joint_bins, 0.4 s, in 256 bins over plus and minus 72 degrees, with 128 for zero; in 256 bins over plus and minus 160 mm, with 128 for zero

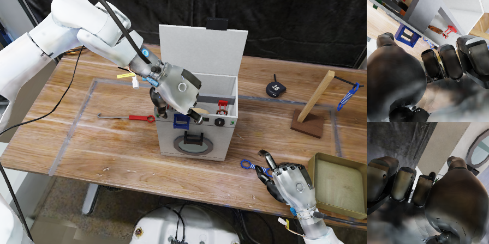R joints -101 -29 15 -118 -74 26 -48, 375 -187 202, 68 62 -40, -50 -1 -87, 36, tips 2 -134 244, 3 -179 244, 13 -140 144, 30 -147 140, 45 -146 123. L joints -16 52 59 -105 19 -69 -43, 425 51 321, 26 0 -97, 1 -100 0, 70, tips -48 120 241, -50 203 242, -17 145 148, 0 152 138, 18 158 127. Camera 38 -11 887, 54 7 -84, 14 -99 0

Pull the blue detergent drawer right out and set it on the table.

128 128 128 128 128 128 128 105 128 128 128 128 128 128 128 128 128 128 128 128 128 128 128 132 127 126 129 133 127 131 185 128 128 128 128 128 128 128 128 128 128 128 128 128 128 128
